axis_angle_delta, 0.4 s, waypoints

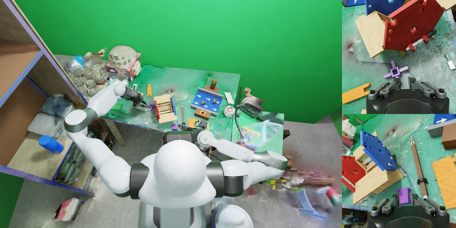R 418 -57 68, 60 40 -70, -10 -83 -56, 24. L 589 187 60, 9 -48 -87, -94 26 -24, 16. Camera -128 30 1247, 48 -2 -88, -2 -100 1

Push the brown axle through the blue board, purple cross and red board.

right position: 0.6 -2.1 -1.1; rotation: -0.90 0.33 0.29 28.1; gripper: 2.4
left position: 2.3 2.2 -1.7; rotation: -0.63 0.57 0.53 25.3; gripper: 1.6
